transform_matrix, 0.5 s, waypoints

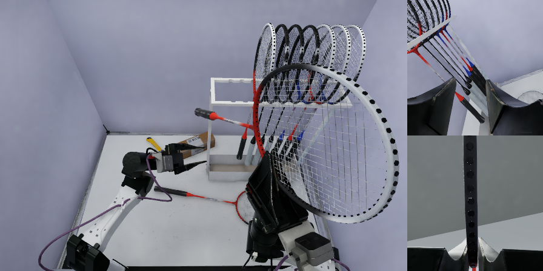R 96 -122 789, 16 0 99, 35 -93 -5, 7. L 298 -1 496, -2 -95 30, -81 -16 -56, 40. Camera -124 -2 1129, 62 0 -78, 2 -100 2
right matrix: -0.922 0.352 0.164 0.096 -0.356 -0.935 0.004 -0.122 0.155 -0.055 0.986 0.789; gripper: 0.007
left matrix: -0.581 -0.813 -0.022 0.298 0.260 -0.159 -0.952 -0.001 0.771 -0.560 0.304 0.496; gripper: 0.040

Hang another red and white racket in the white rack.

right matrix: -0.947 0.318 0.047 0.100 -0.319 -0.948 -0.018 -0.142 0.038 -0.032 0.999 0.839; gripper: 0.000
left matrix: -0.506 -0.861 0.046 0.320 0.104 -0.114 -0.988 0.001 0.856 -0.495 0.147 0.422; gripper: 0.038
